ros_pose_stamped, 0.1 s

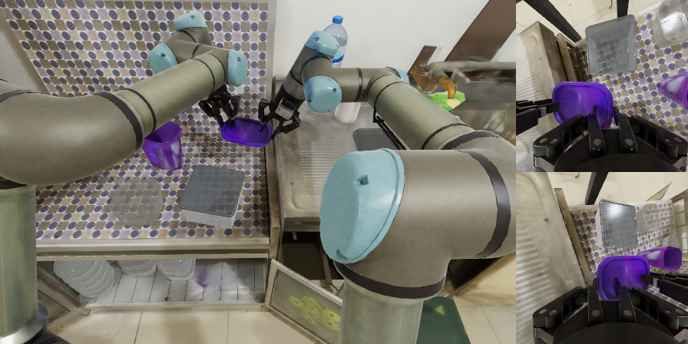R 693 53 216, 5 39 -92, 12 91 39, 36. L 713 191 213, -3 -26 -97, 12 96 -26, 35. Camera 3 -8 773, 67 9 -73, 15 -99 2
right_pose: {position: {x: 0.6926, y: 0.0532, z: 0.2158}, orientation: {x: 0.062, y: 0.978, z: 0.201, w: 0.011}}
right_gripper: {position: 0.0360}
left_pose: {position: {x: 0.7129, y: 0.1907, z: 0.2135}, orientation: {x: -0.060, y: -0.990, z: 0.130, w: 0.007}}
left_gripper: {position: 0.0353}

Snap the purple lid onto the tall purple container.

right_pose: {position: {x: 0.6995, y: 0.1225, z: 0.2179}, orientation: {x: 0.078, y: 0.974, z: 0.214, w: 0.014}}
right_gripper: {position: 0.0351}
left_pose: {position: {x: 0.7247, y: 0.2508, z: 0.2151}, orientation: {x: -0.078, y: -0.988, z: 0.136, w: 0.009}}
left_gripper: {position: 0.0355}
